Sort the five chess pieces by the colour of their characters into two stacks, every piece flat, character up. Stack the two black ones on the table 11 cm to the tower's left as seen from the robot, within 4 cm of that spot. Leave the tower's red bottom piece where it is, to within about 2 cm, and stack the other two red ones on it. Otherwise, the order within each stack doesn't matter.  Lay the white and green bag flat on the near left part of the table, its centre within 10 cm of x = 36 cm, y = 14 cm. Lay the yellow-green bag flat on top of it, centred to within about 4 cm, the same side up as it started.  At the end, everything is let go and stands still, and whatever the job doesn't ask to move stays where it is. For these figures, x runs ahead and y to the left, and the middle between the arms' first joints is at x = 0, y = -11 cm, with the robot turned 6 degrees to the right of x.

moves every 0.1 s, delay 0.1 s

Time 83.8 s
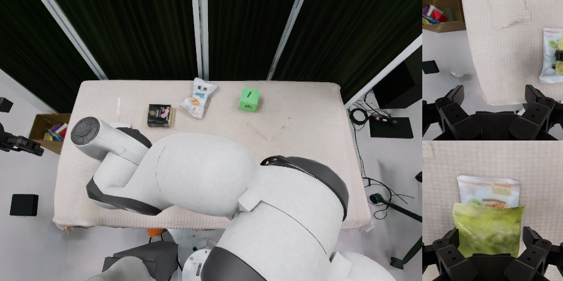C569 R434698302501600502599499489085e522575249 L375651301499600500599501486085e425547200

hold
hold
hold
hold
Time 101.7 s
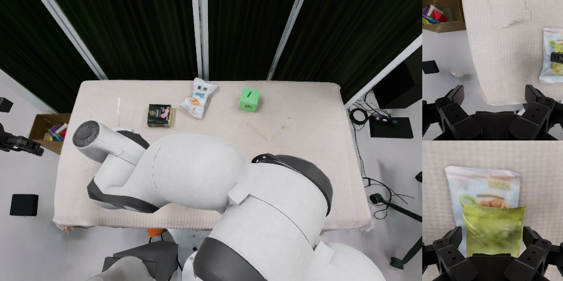C569 R434705300505600499599494489085e519579251 L375651301499600500599501486085e425547200

R495506505
R497503503
R499501502
hold
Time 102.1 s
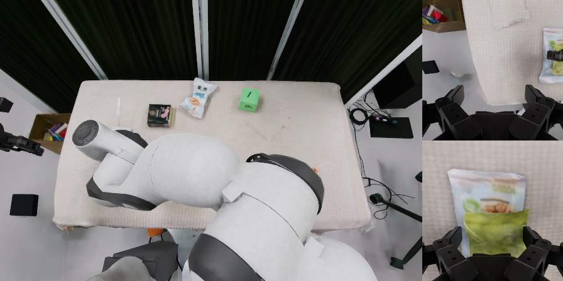C569 R433706301506600498599494488085e518581252 L375651301499600500599501486085e425547200

hold
R502499500
R502499499
R502499499
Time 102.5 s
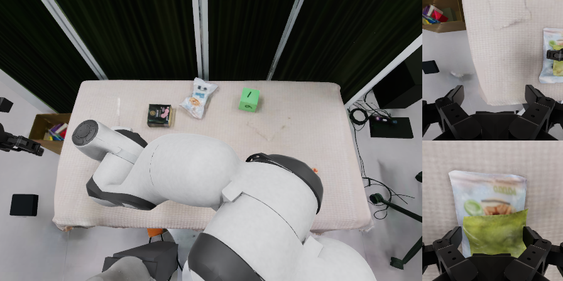C569 R433706302506600499599494488085e518582252 L375651301499600500599501486085e425547200

R502499499
R501499499
R501499499
R501499499
R501499499
R501499499
R501499499
R501499499
R501499499
R501499499
R501499499
R501499499
R501499499
R501495499
R501491499
R502480499
R502470499
R506456498499500501500
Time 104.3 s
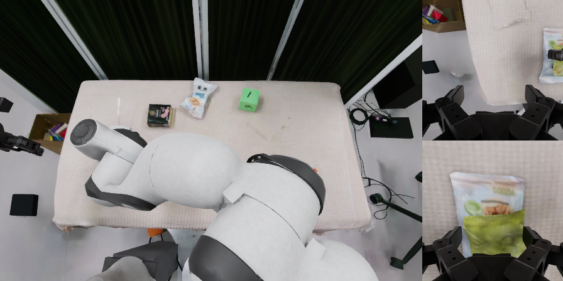C569 R433704302506600500599494488085e518580251 L375651301499600500599501486085e425547200

R511445497498500503500
R519440496498500504500
R526439495497499505500
R528446494497499505500
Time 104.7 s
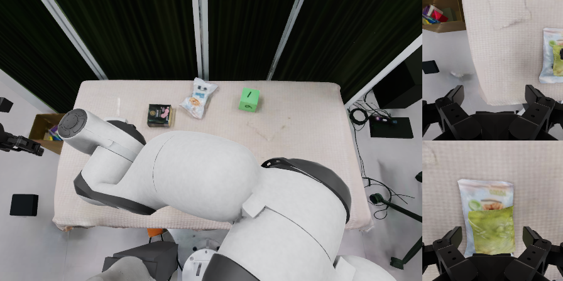C569 R435689303505600502599495487085e523573247 L375651301499600500599501486085e425547200

R526455493497498505500
R520469492497498504500
R513479492497498503500
R507490492497497503500
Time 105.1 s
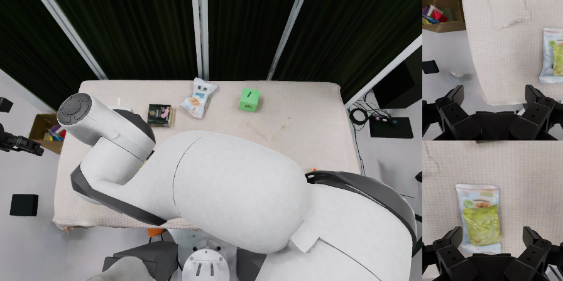C569 R442675304503600503599498486085e530564241 L375651301499600500599501486085e425547200

R502496493496497503500
R499499494496497503500
R498499496496498503500
R497499497496498503500
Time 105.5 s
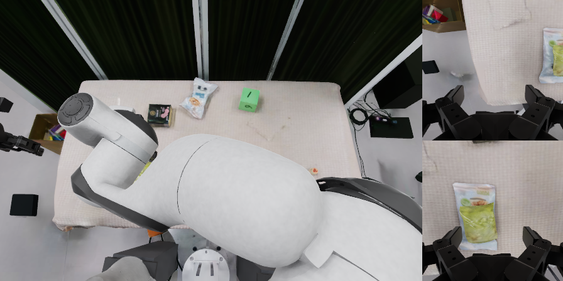C569 R444674303503600503599497487085e531562239 L375651301499600500599501486085e425547200

R497498497496498503500
R498499498497498503500
R498499499
hold
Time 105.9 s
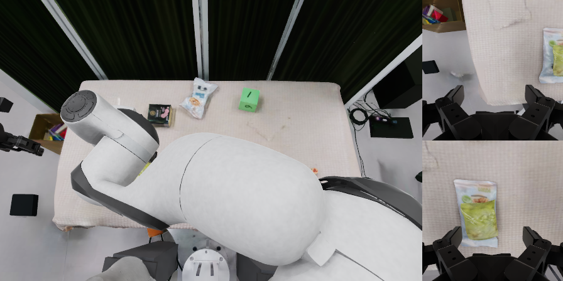C569 R443674302501600500599499488085e532562239 L375651301499600500599501486085e425547200

hold
hold
hold
hold
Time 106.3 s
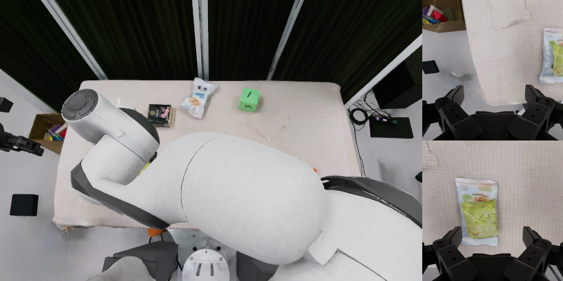C569 R443673301500600499599500489085e532562239 L375651301499600500599501486085e425547200

hold
hold
hold
hold
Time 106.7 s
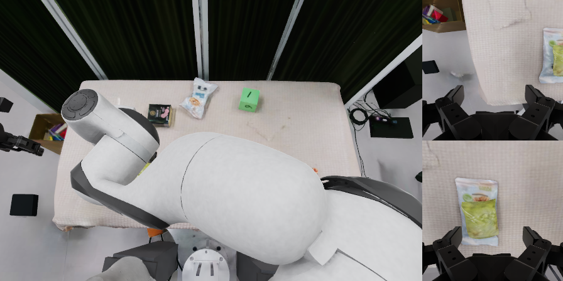C569 R443673301500600499599500489085e532562239 L375651301499600500599501486085e425547200

hold
hold
hold
hold
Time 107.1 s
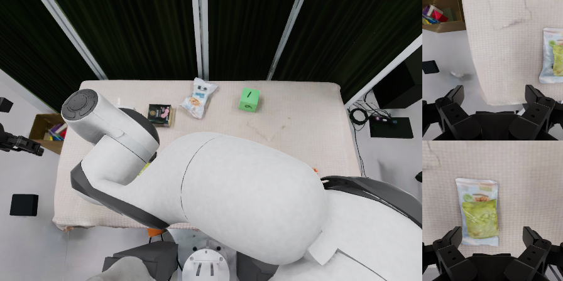C569 R443673302500600499599500489085e532562239 L375651301499600500599501486085e425547200

hold
hold
hold
hold
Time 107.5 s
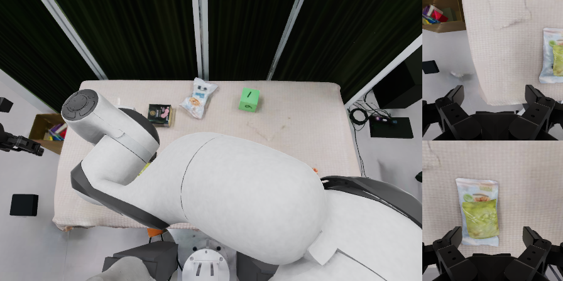C569 R443673302500600499599500489085e532562239 L375651301499600500599501486085e425547200

done
